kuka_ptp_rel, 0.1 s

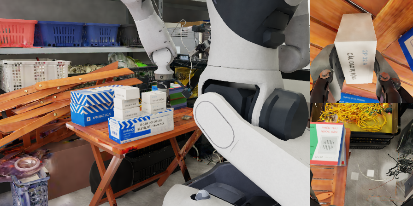R joints -99 -79 95 -126 -78 -4 65, 461 -256 268, 81 9 -57, 11 -99 1, 126. L joints 13 -86 46 -77 61 -35 -20, 339 70 38, 0 0 -100, -63 77 0, 38. Camera -499 786 334, 76 -61 -22, -62 -78 0

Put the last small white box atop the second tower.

L: PTP_REL {A1 -1.25, A2 0.90, A3 -0.19, A4 -1.92, A5 -0.61, A6 0.02, A7 -0.45}
L: GRIP(20.5)
